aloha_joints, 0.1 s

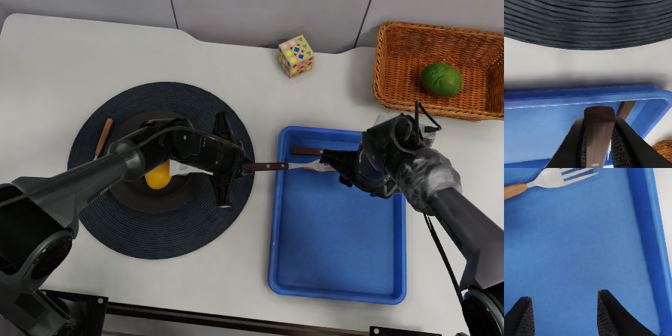R joints 23 95 -61 -5 60 45, 278 -186 131, 4 -5 -100, -27 -96 3, 35. L joints -34 103 -60 -40 32 -97, 301 26 95, 16 -47 -87, 99 12 11, 15. Camera 11 -20 956, 32 3 -95, 10 -99 0
[-0.601, 1.795, -1.045, -0.704, 0.562, -1.689, 0.15, 0.405, 1.663, -1.072, -0.093, 1.041, 0.778, 0.35]

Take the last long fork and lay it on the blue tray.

[-0.732, 1.968, -1.235, -0.845, 0.479, -1.728, 0.00, 0.355, 1.727, -1.165, 0.042, 1.009, 1.272, 0.36]
